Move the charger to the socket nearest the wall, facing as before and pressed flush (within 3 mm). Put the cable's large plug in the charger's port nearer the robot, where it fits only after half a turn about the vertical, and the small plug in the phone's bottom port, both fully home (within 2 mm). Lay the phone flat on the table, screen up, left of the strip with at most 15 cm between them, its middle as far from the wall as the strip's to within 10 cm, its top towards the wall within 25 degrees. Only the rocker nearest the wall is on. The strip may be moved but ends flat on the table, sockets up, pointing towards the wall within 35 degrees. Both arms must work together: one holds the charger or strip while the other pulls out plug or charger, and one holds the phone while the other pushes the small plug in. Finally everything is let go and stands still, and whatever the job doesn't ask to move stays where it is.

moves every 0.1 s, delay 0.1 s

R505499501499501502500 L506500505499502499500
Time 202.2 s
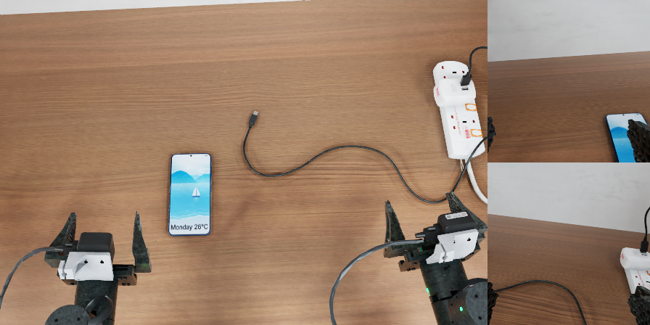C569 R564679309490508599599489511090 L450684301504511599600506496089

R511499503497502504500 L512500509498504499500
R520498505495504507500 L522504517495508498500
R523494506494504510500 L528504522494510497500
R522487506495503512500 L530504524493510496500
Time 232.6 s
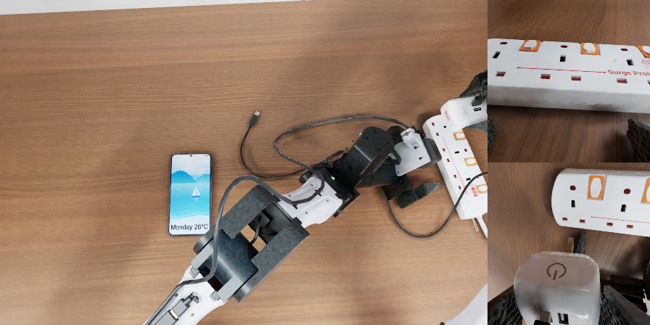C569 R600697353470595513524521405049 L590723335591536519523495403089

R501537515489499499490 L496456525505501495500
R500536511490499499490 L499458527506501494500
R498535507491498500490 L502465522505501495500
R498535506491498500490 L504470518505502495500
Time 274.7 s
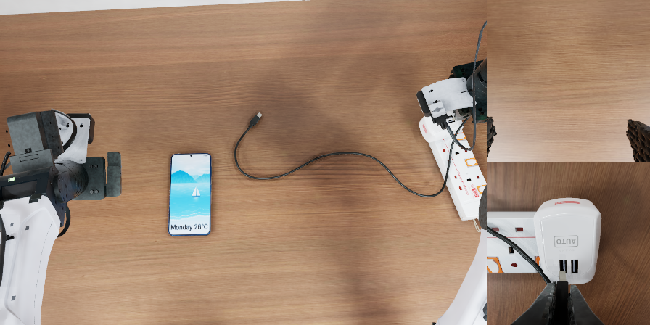C569 R594708348499600507472493596007 L437700324504590544600496499089

R498501500
R498500500
R498500501
R498500501
R498500501
R498500501
R498500501
R498500501
hold
R499500500
R499501500
hold
R499502500
R498502499
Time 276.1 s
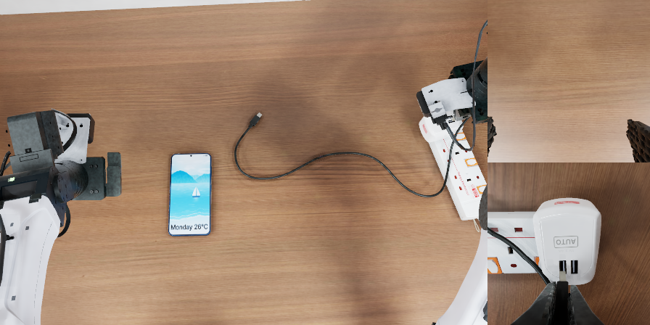C569 R594708349499600507472493596007 L437700324504590544600496499089

R498502499
R498501499
hold
hold
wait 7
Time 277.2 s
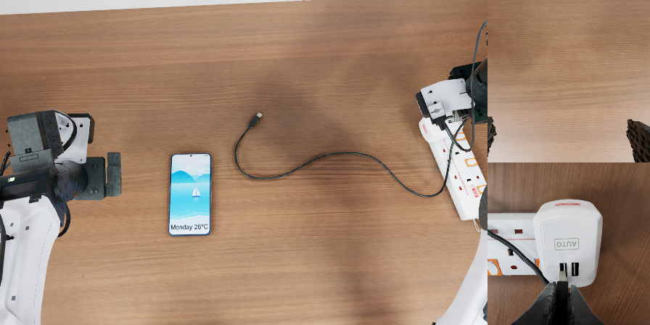C569 R594709348499600507473493596007 L437700324504590544600496499089

hold
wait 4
R500501499
hold
hold
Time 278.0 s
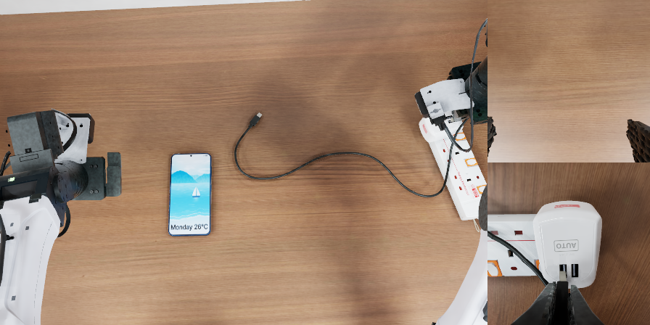C569 R593709348499600507473493596007 L437700324504590544600496499089

R499501500
hold
hold
R499500500
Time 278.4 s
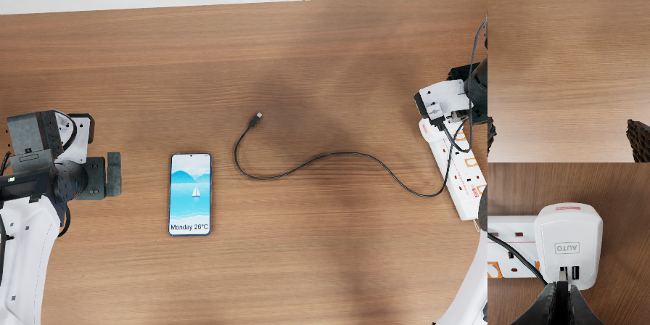C569 R593709348499600507473493596007 L437700324504590544600496499089

R499501500
hold
hold
hold
R499501500
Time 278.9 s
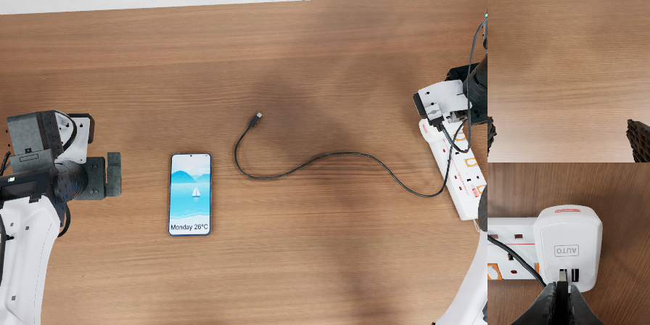C569 R593709348499600507473493596007 L437700324504590544600496499089

hold
hold
R500501500
R500502500
R500503500
